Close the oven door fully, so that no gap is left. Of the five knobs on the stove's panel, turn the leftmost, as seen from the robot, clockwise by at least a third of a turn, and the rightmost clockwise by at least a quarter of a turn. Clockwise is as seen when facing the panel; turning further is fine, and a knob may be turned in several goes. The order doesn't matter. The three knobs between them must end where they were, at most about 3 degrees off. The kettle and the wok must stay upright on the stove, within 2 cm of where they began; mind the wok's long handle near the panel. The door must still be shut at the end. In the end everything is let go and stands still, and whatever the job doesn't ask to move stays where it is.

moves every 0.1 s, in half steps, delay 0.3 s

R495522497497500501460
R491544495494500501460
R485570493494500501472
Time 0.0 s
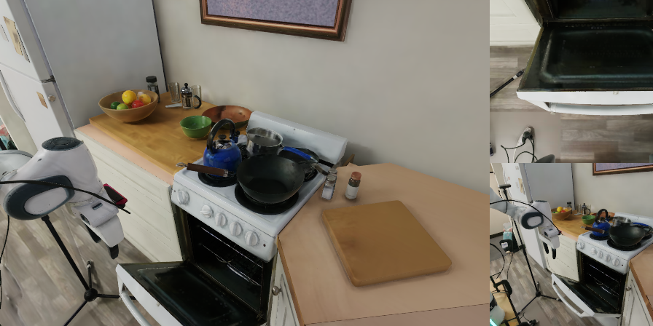C534 R404656374497600503579504439083e341541286

R484588492493500500491
R487580494493502500500
R487584494491502499500
R489584495492502498500
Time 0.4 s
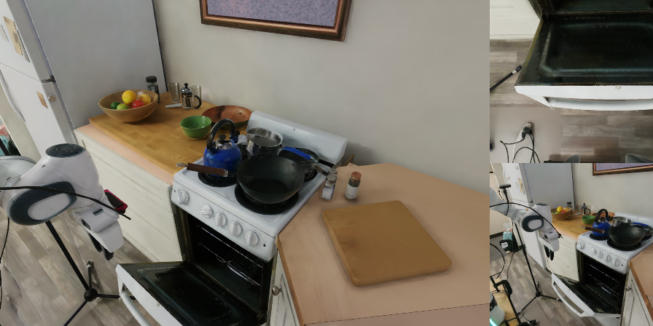C534 R402664372495600500579504439040e343541289

R489586495492502498500
R489592495493502496500
R489594495495502497500
R489594495495502497500
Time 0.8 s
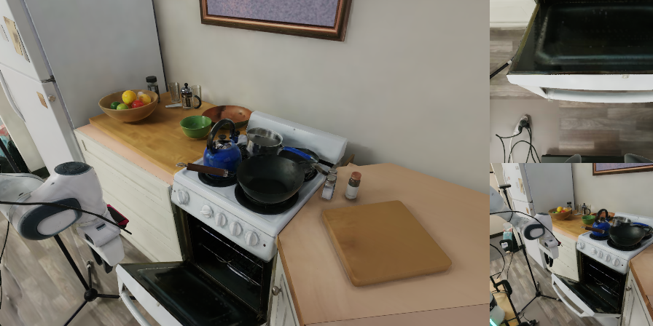C534 R399676370494600496579502439040e349542295

R489596495
R489596495
R490594496
R490596496500502496500
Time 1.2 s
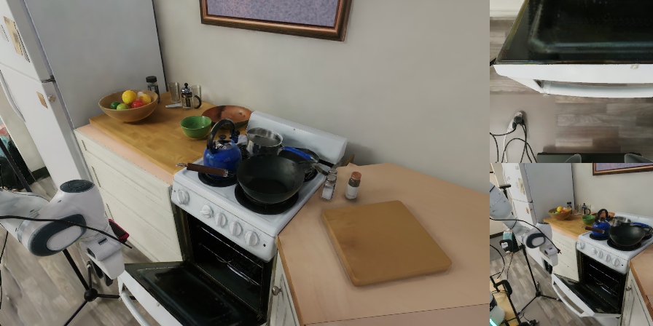C534 R396688369494600493579500439040e355544302

R492598498
R492596498503502495500
R492598498506502494500
R491600499507502493500
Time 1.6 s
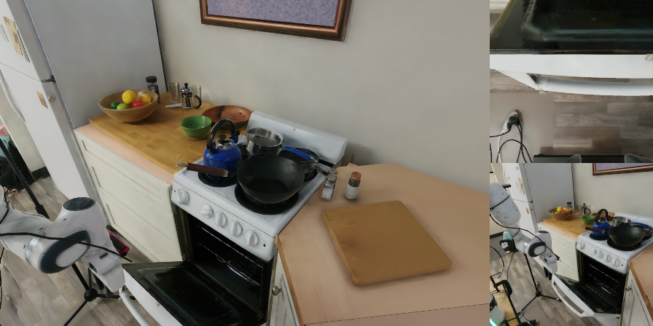C534 R394704368495600492579499439040e365548312

R490598501509502494500
R491598504510502492500
R492600505513502490500
R496598507513502490500
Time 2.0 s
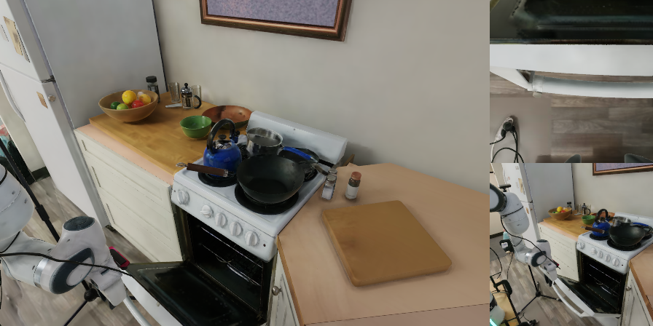C534 R393716367498600495579499439040e372555321

R499602509515502488500
R503604511515500488500
R509600512513500487500
R512604515512502488500
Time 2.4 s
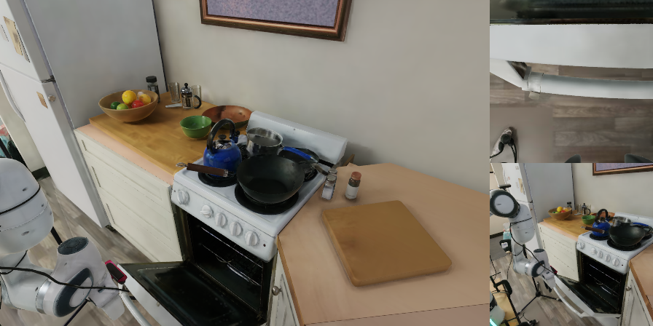C534 R390729366501600501579500438040e375565335

R516606517512502488500
R517584518511502490500
R522580518507502493500
R524576522504502493500
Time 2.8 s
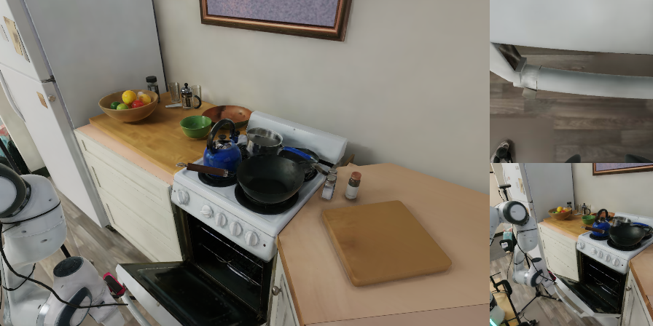C534 R389745366506599509579501439040e373582350

R529568529503502495500
R530562535
R530546542
R532532543
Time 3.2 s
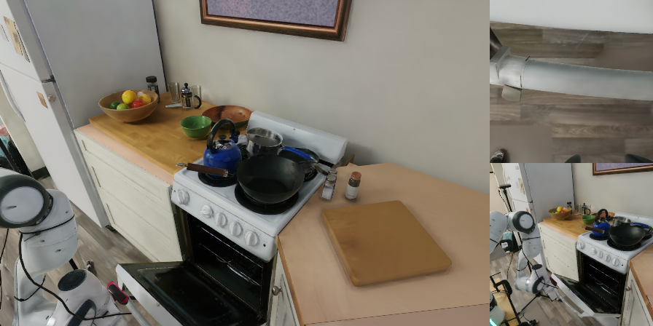C534 R391754367507599510579500439040e374593356

R532508543
R531488540503504499500
R530466539504504498500
R528448538505502496500
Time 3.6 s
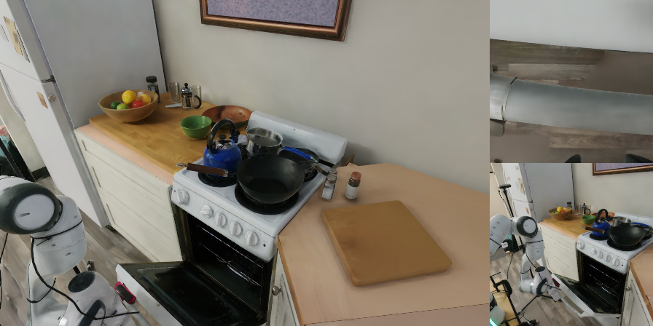C534 R395760372509599512580500439040e375600358

R532428543506502494500
R544412558510502492500
R560394579513502490500
R573382594516500486500
